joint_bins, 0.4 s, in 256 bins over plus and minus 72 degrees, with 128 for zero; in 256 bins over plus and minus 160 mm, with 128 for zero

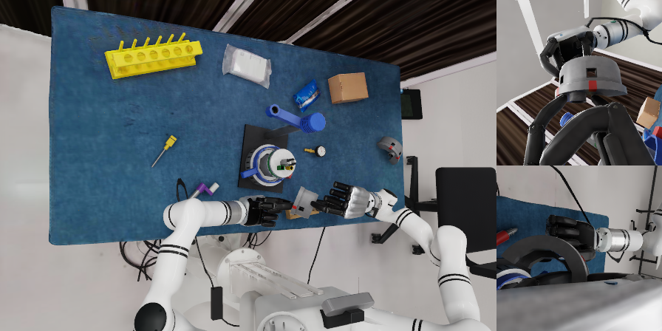R joints 44 -104 19 -41 -141 101 18, 303 -8 231, -14 80 -58, -7 57 82, 15, tips -9 100 113, -28 114 143, -26 72 85, -38 80 64, -56 81 57. L joints -24 -105 -66 -66 -122 67 113, 296 25 178, 38 -74 56, 7 -58 -81, 31, tips 24 95 113, 48 126 137, 41 79 83, 54 82 67, 68 86 54. Camera 345 507 967, 6 -42 -91, -1 -91 42

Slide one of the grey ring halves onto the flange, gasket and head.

128 128 128 128 128 128 128 0 128 128 128 128 129 128 128 128 128 128 128 128 128 128 128 128 129 128 127 128 128 127 0 127 129 125 128 124 127 128 128 128 128 128 128 128 128 128
